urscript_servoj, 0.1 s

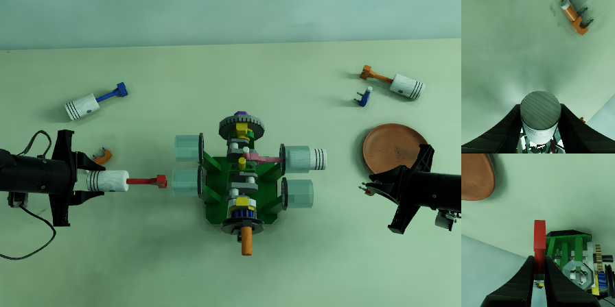R joints -19 93 -41 62 52 52, 309 -250 123, 40 60 -69, -88 47 -10, 11. L joints 16 97 -54 -43 54 -43, 326 265 122, 25 -51 -82, 95 -1 30, 40. Camera 18 12 855, 44 0 -90, -2 -100 -1
servoj([-0.3239, 1.6290, -0.7113, 1.0883, 0.9109, 0.8992]) # right
rq_move(228) # right
servoj([0.2788, 1.6886, -0.9370, -0.7473, 0.9394, -0.7471]) # left
rq_move(153) # left

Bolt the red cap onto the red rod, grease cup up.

servoj([-0.2093, 1.5914, -0.9084, 1.0315, 0.9710, 1.0365]) # right
rq_move(255) # right
rq_move(255) # left
